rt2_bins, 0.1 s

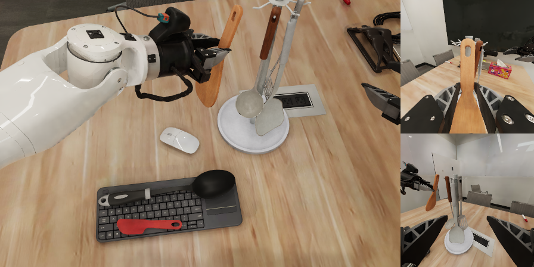R 461 -369 345, 84 51 -17, 52 -85 0, 82. L 571 -88 355, 38 -86 -33, -91 -41 3, 26. Camera 95 16 800, 54 -8 -84, -14 -99 0

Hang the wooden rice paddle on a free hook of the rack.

0 128 128 128 128 128 128 0 129 126 128 128 127 127 255
